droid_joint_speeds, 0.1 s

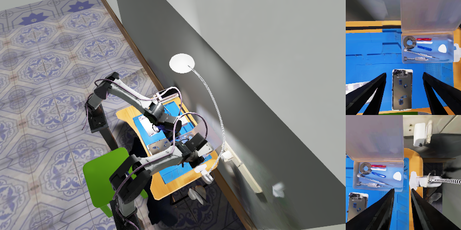R joints 15 101 68 -30 2 11, 406 -208 102, 44 8 -90, 8 -100 -5, 31. L joints -50 127 106 -51 -18 -50, 360 -38 103, 42 -3 -91, 4 -100 5, 68. Camera 144 -506 1074, 22 50 -84, 91 -41 0

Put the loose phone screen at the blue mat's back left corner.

[-0.04, -0.44, -0.30, -0.16, -0.03, -0.04, 0.64, -0.22, -0.18, -0.36, -0.03, -0.03, -0.20, 0.14]
